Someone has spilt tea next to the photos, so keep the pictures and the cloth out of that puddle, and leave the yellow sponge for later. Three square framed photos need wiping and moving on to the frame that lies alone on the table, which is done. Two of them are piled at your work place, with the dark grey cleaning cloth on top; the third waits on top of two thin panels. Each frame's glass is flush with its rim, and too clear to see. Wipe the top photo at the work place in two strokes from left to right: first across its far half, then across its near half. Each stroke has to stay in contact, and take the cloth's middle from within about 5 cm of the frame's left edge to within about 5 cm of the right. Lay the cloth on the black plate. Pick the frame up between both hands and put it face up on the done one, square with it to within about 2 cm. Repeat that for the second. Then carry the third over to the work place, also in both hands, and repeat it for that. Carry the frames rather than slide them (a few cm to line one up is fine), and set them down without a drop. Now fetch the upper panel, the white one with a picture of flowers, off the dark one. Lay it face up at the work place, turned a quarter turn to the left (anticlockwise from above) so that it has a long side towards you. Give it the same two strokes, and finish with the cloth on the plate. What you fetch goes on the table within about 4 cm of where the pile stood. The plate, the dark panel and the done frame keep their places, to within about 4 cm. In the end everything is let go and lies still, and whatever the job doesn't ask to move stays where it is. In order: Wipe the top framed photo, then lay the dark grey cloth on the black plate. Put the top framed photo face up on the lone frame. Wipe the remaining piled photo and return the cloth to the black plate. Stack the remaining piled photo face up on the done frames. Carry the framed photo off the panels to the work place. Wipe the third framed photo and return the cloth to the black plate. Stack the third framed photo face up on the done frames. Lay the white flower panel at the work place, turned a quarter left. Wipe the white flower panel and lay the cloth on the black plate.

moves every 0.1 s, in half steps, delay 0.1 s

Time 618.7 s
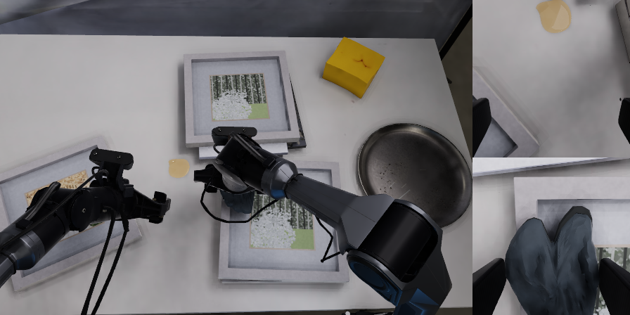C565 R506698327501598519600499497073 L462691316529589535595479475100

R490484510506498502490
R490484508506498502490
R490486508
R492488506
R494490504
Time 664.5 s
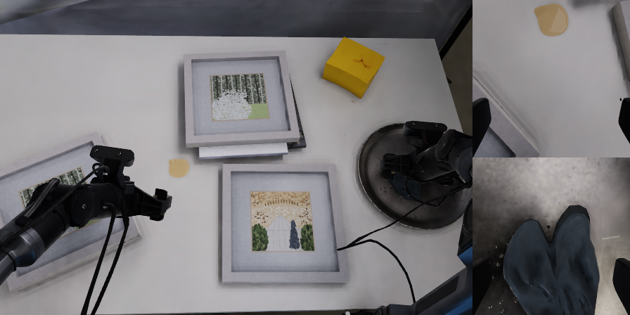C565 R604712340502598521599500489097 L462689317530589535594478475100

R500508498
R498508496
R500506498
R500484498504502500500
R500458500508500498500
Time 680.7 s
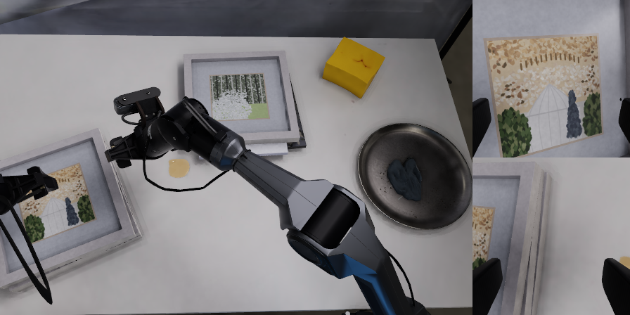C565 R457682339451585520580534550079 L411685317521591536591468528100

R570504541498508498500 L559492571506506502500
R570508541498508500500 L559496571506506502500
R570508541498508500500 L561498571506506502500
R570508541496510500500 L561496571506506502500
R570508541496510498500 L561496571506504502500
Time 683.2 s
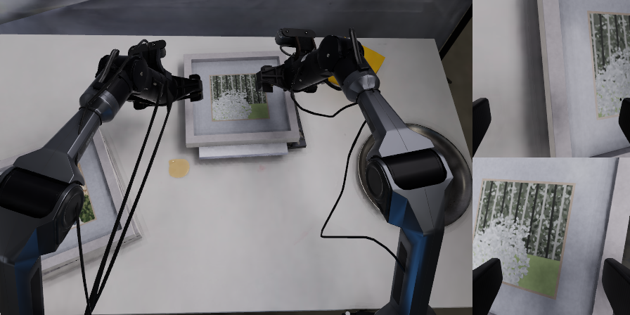C565 R528690384461587531592533522079 L476692376529589536595470499100

R520516505494500500500 L527500521
R516516503494500500500 L525500517
R514516501492502500500 L523498517504502500500
R514516503492502502500 L523500517
R514518503494502502500 L523500515504504500500
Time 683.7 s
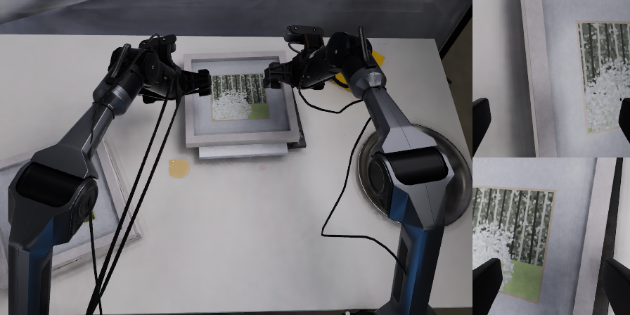C565 R532690386462587531592533521079 L480693380529589535595470498100

R516518501494502500500 L523498515
R514518501494502500500 L523498515
R510516500494500500500 L519498513
R506514498494500500500 L516498509
R504514496494500500500 L512498507
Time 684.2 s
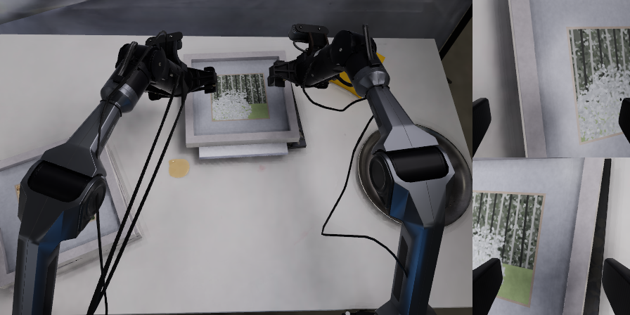C565 R534691388462587532592533519079 L483694382529589535595470497100

R502514494494500500500 L510498506
R502516494494500500500 L510496506
R502516494494500500500 L508496502
R502512494 L506498502
R502508496
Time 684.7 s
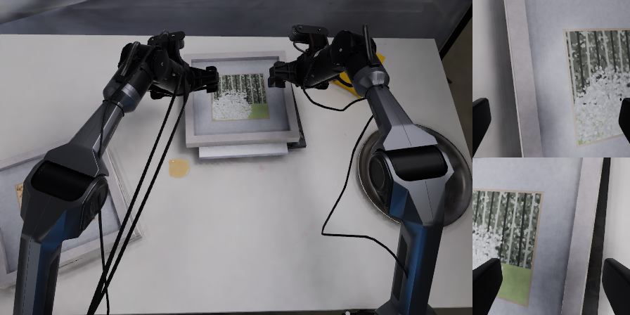C565 R535692387462588530592533519079 L484694383529589535595470496100

hold
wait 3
R500508500 L502506502
R500514502 L504514502
R498532502 L508534504
R496546502 L512550505502502498500
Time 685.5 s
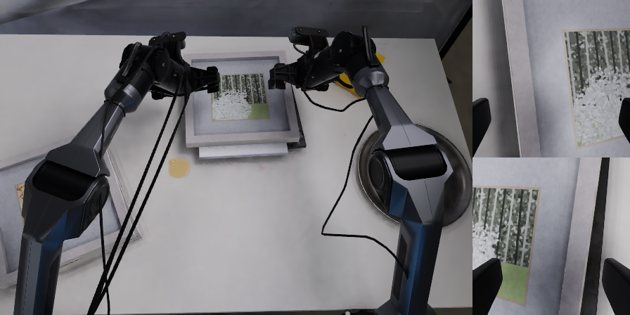C565 R535694387463588529592533519079 L484694383530589536595470496100

R494552504 L512560503
R492550504 L510562498
R492530504 L508540496
R492514504 L506520496
R480502503 L516506497
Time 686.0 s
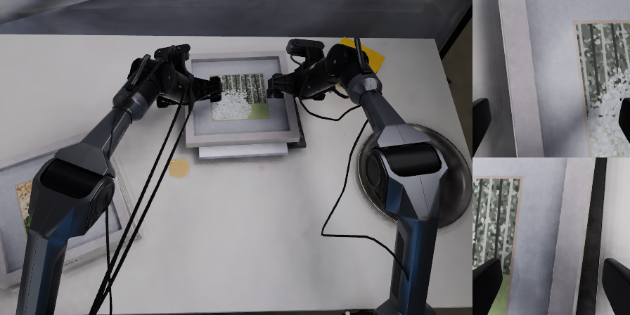C565 R535703387463588528593533518079 L485704384529588536595470495100

R468498500 L526502499
R458498498502498504500 L538500496
R450496496502498504500 L544498492498502496500
R442494491502496508500 L551492484498504492500
R435490487502494510500 L561488481501506488500
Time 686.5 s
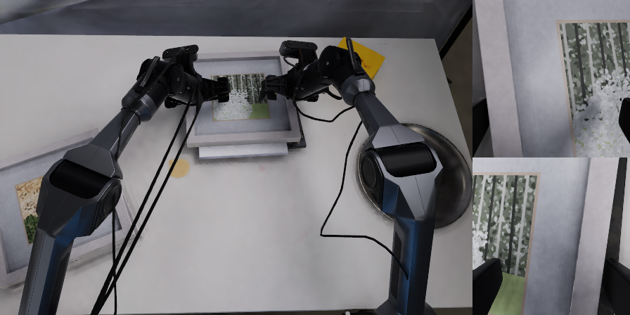C565 R531703386462588528592534518079 L490704384530588537595470495100

R437490487502494508500 L559488481500506490500
R441492487502494508500 L557488483500506490500
R441492487502494508500 L557488483500506490500
R441492487502494508500 L557488481500506490500
R440476493504494510500 L559470485505506488500
R438460497508494510500 L559450489509508486500
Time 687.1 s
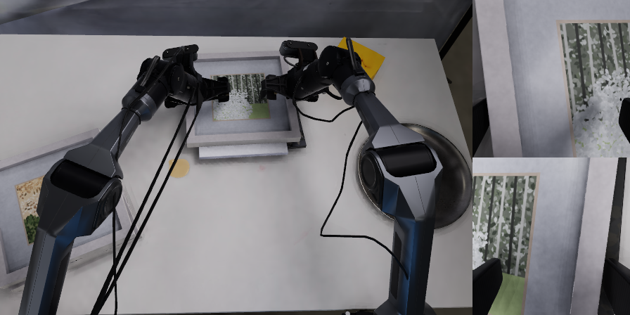C565 R531703386462588528592534518079 L490704384530588537595470495100

R442436491508494510500 L557428485507508488500
R443412485508494510500 L557406479507508488500
R452410462508494510500 L562404457507506488500
R463416442508494508500 L567408439511506489500
R472440425508494506500 L572426423513508489500
R478462421508494506500 L572444419514508491500
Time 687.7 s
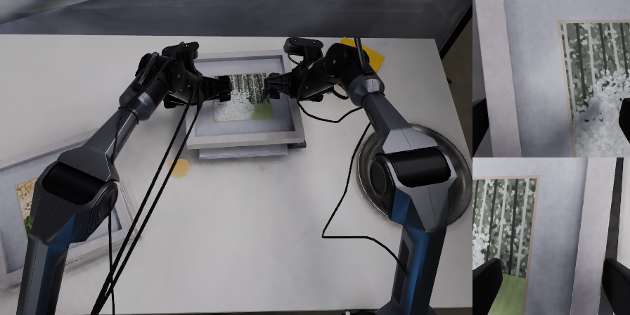C565 R532695380462588528592535516079 L491697378529589534595470497100

R480474419508494506500 L572454419514508491500
R484474419508496506500 L572454419517506489500
R488472423510496508500 L570450423517506489500
R490470425510498508500 L570446423519506487500
R492472426510498506500 L570446425519508487500
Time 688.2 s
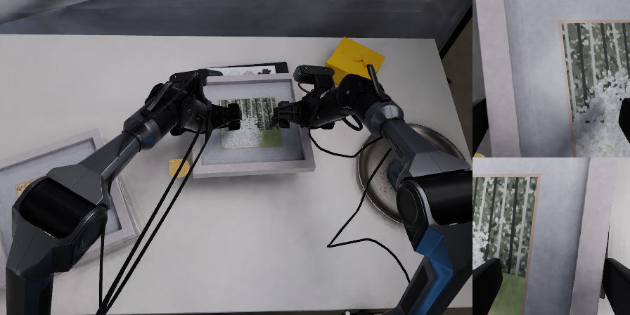C565 R537696363463589528593534516079 L495698361527590534596472496100

R492474426510498506500 L570448427519508487500
R494476424508498506500 L570448427519508485500
R496478424508496506500 L570448427519508485500
R498478424508496506500 L570446429519508485500
R500478424508498506500 L572446427519508483500
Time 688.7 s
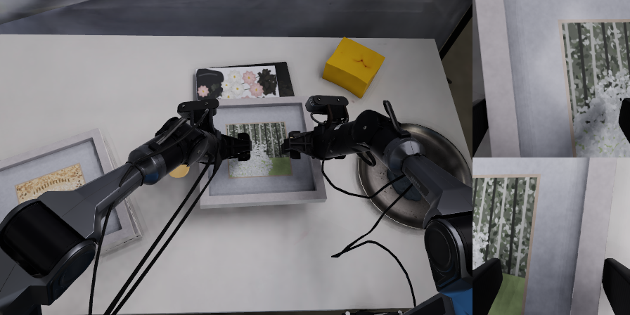C565 R541695345463588530593534516079 L500697344526590535596474495100

R500480422506498506500 L574446428519508483500
R502482424506498506500 L574446430519510481500
R504484422506498506500 L576446430519510481500
R504486420504498506500 L576444428519512479500
R504486420504498506500 L576444430517512477500
